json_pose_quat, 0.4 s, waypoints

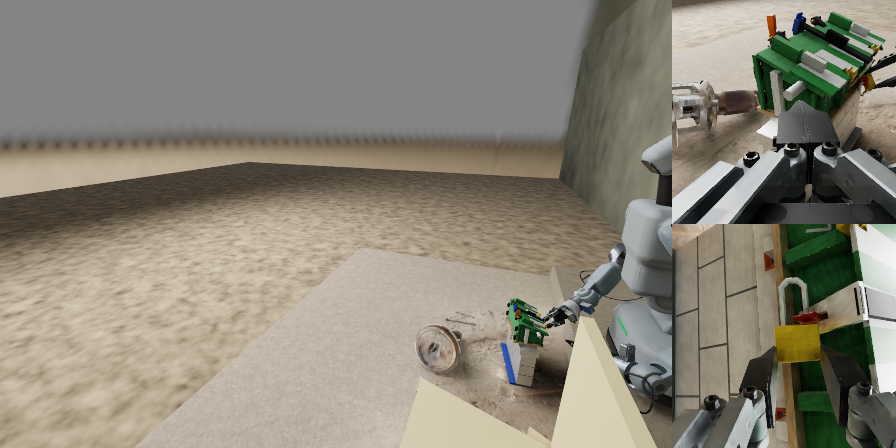R 351 13 240, 68 60 -42, 50 4 87, 29. L 288 286 342, 69 -71 -16, -72 -69 -6, 0. Camera 602 1836 1219, 44 -86 -28, -89 -45 0
{"right": {"position": [0.351, 0.013, 0.240], "rotation": [0.144, 0.458, 0.707, 0.520], "gripper": 0.029}, "left": {"position": [0.288, 0.286, 0.342], "rotation": [0.234, 0.692, -0.317, 0.604], "gripper": 0.000}}

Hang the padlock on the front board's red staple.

{"right": {"position": [0.352, 0.008, 0.240], "gripper": 0.000}, "left": {"rotation": [0.235, 0.693, -0.317, 0.604]}}
